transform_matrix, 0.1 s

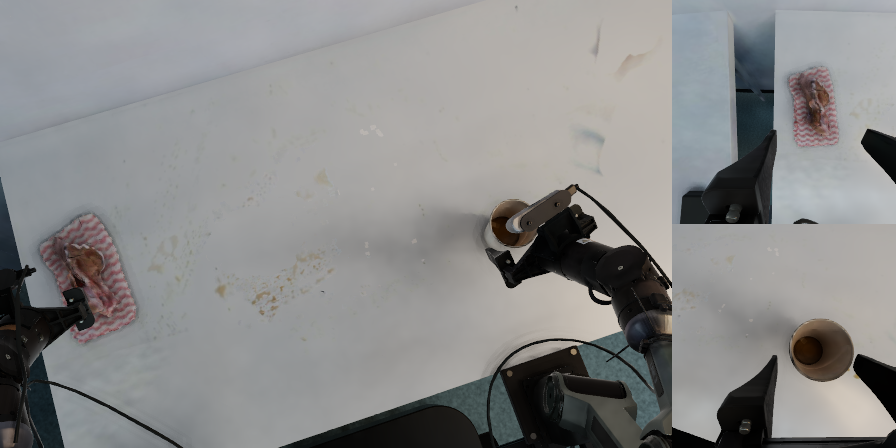R 238 -310 85, 50 17 -85, 29 -96 -2, 96. L 320 365 129, 47 2 -88, 6 -100 2, 98. Camera 108 12 1010, 24 -7 -97, -28 -96 0
right matrix: 0.814 0.291 0.503 0.238 0.236 -0.956 0.173 -0.310 0.531 -0.022 -0.847 0.085; gripper: 0.096
left matrix: 0.881 0.064 0.468 0.320 0.063 -0.998 0.016 0.365 0.468 0.015 -0.883 0.129; gripper: 0.098

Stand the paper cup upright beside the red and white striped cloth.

right matrix: 0.803 0.292 0.519 0.246 0.247 -0.956 0.156 -0.310 0.542 0.003 -0.840 0.075
left matrix: 0.839 0.043 0.542 0.305 0.042 -0.999 0.015 0.369 0.542 0.010 -0.840 0.139; gripper: 0.099
